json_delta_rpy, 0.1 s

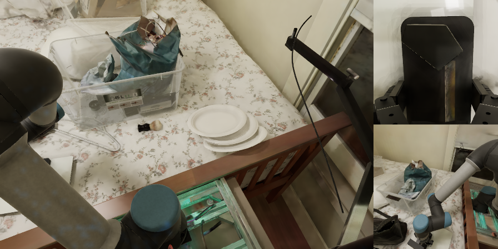R 419 410 38, -4 1 -100, 98 -21 -4, 57. Camera -200 -1 881, 55 -22 -80, -37 -93 0

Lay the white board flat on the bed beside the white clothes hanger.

{"arm": {"grip": 0.21}}
